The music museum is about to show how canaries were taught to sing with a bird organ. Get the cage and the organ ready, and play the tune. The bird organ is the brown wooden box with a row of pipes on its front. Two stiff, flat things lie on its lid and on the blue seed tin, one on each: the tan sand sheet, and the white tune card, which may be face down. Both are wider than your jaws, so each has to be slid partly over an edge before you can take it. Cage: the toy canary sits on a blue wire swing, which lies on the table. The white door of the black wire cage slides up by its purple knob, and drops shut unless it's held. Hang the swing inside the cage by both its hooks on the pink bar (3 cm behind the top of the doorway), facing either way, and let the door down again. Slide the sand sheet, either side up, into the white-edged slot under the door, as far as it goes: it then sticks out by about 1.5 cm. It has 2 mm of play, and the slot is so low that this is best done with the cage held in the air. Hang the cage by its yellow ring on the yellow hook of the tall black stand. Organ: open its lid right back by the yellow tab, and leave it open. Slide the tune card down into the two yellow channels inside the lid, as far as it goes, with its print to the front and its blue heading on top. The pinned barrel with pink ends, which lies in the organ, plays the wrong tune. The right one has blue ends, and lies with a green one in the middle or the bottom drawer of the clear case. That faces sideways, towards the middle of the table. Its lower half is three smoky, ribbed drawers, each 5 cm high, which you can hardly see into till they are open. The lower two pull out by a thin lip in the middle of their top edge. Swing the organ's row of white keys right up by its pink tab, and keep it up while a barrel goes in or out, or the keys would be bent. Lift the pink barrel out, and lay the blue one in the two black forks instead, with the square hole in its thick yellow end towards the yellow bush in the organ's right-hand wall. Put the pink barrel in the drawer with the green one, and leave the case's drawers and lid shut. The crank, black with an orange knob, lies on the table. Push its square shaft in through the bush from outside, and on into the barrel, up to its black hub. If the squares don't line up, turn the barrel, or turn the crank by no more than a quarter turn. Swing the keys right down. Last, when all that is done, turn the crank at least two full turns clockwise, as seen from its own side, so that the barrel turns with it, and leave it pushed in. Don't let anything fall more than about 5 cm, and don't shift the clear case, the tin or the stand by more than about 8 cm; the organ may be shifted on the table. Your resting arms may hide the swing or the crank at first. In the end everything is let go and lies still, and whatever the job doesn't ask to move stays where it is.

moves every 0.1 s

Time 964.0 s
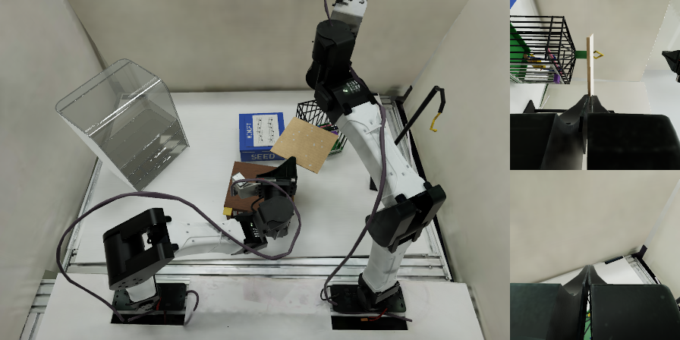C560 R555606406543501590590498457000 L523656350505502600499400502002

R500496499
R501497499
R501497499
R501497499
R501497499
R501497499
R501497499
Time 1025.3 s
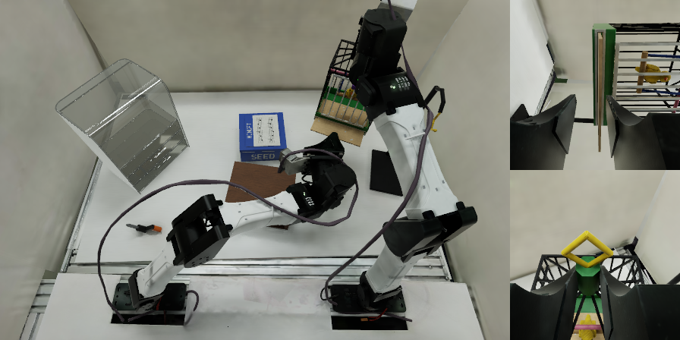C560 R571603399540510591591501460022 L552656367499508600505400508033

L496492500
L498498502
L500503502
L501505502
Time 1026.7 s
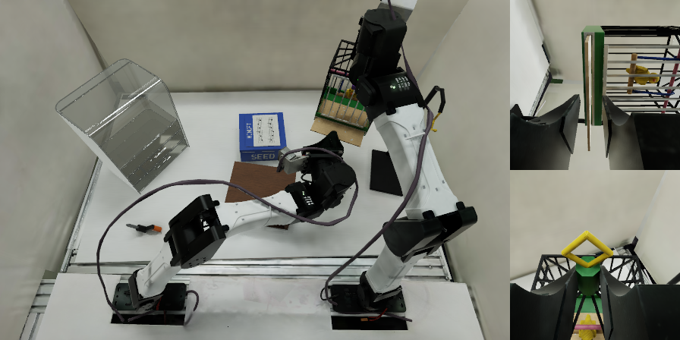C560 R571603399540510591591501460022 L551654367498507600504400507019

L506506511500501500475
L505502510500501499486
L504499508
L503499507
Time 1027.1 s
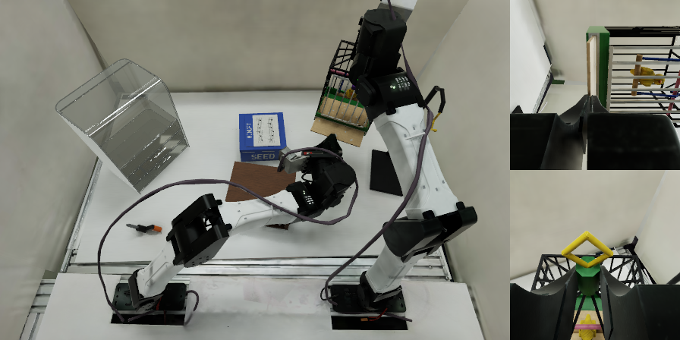C560 R571603399540510591592501460022 L552655368498507600504400507002

L503500506
L504502509500501501498
L505505511499501502498
L505505511499502503498
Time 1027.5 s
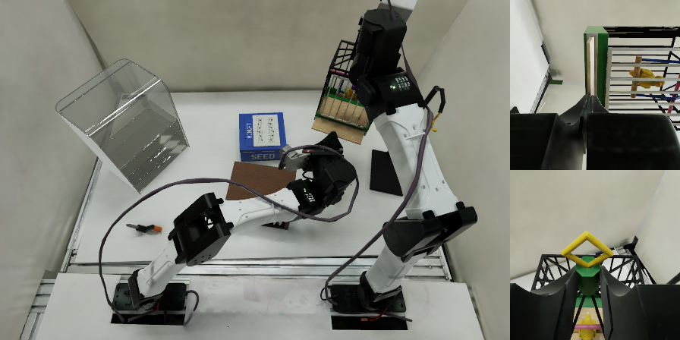C560 R571603399540510591592501460022 L553655370498507600503400507002

L505506511499501503498
L505507511499501504499
L506507513499501503499
L505507513499501503499
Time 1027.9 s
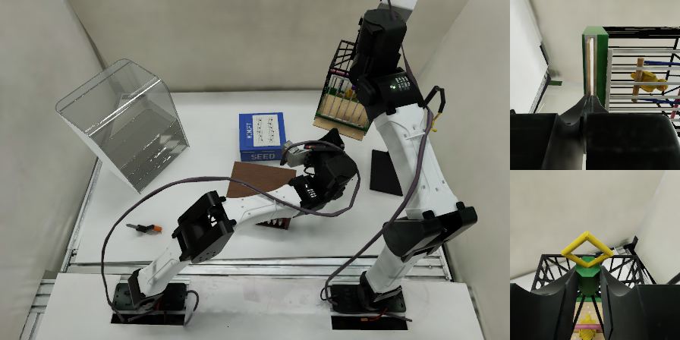C560 R571603399540510591592501460022 L554655373498507600503400507002

L505507513499501503499
L504507509499501503499
L504507509499501503499
L503507509499501503499
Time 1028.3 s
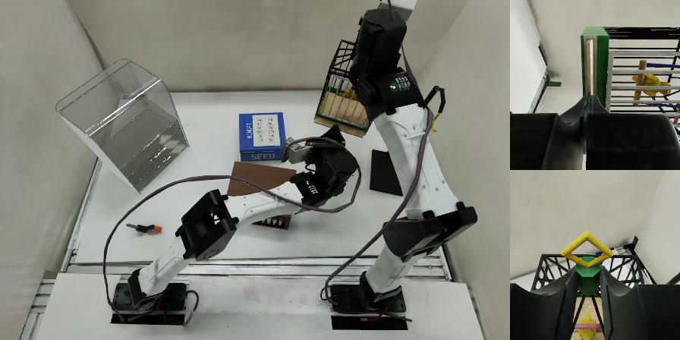C560 R571603399540510591592501460022 L555655375498507600503400507002

L503507508499501503499
L500503506499500502499
L498499504499499501499
L497499503
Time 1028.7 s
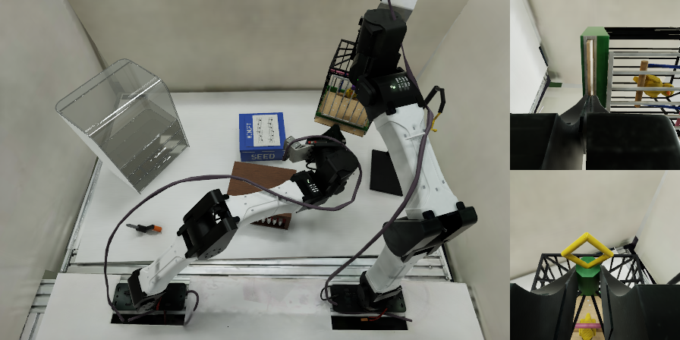C560 R571603399540510591592501460022 L556655376498507600504400507002

L498499503
L498499503
L498499503
L498499503
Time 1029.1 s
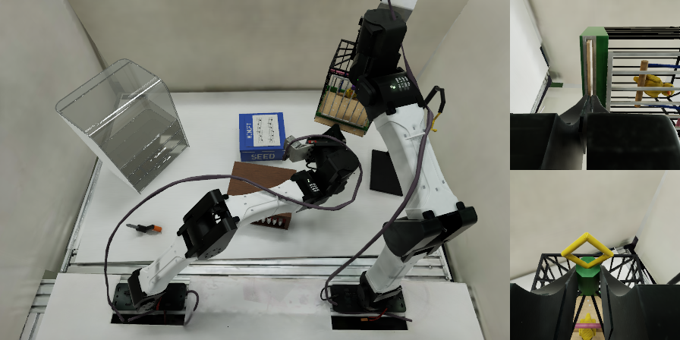C560 R571603399540510591592501460022 L556655376498507600505400507002

L498500503
L498499503
L498500503
L499500502
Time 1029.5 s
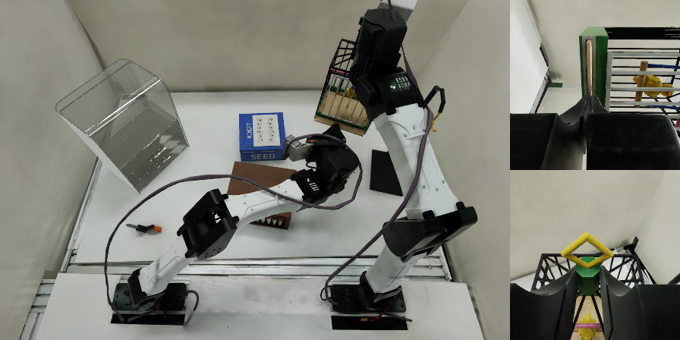C560 R571602399540510591592501460022 L555655377498507600505400508002

L499501502
L499501502
L499501501
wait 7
L500498503502500499499
L501495504503500498499
L501495505504500498499
L502495505504500498499
L501495504503500498499
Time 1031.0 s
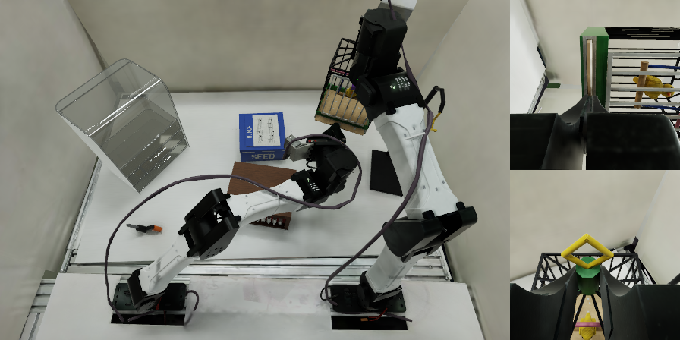C560 R571602399540509591592501460022 L556656378498506600503400506002

L500495503
L499494502
L499494501
L499494501502500500531
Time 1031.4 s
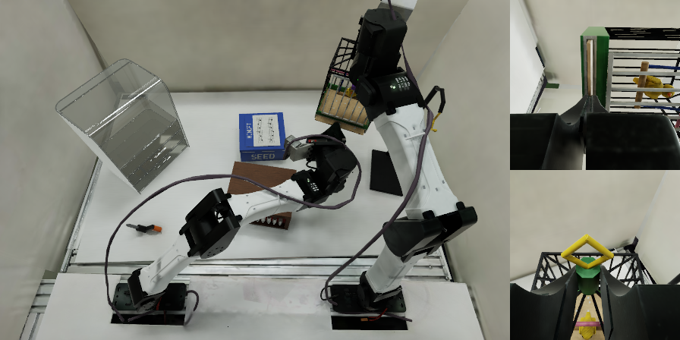C560 R571602399540509591592501460022 L556656378498505600502400505004

L499494501502500500531
L500494500501500500526
L504497495
L505499493
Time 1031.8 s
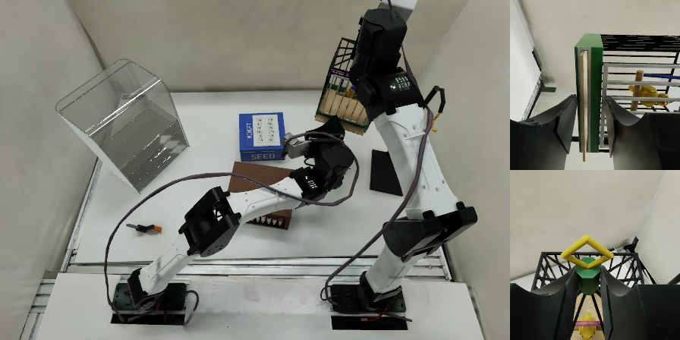C560 R571602399540510591592501460022 L555655380497504600501400504031

L505499493
L505499494
L504499495
L503499497
